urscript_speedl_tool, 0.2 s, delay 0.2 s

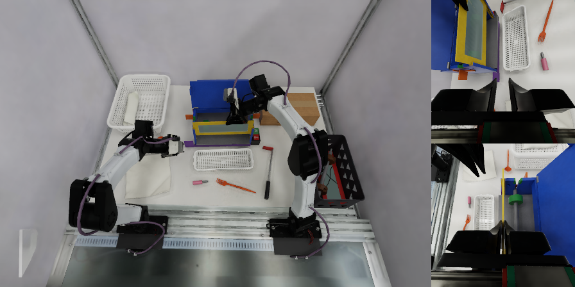R 47 766 560, -86 51 -1, -1 1 100, 4. L -146 823 465, 84 48 24, 2 41 -91, 26. Camera 960, 0 86 51, 100 0 0

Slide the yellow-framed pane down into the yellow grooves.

speedl(in_tool([-0.045, -0.002, 0.023, 0.00, -0.02, -0.01]), a=5) # right
rq_move(255) # right
speedl(in_tool([0.000, 0.000, 0.000, 0.00, 0.00, 0.00]), a=5) # left
rq_move(179) # left
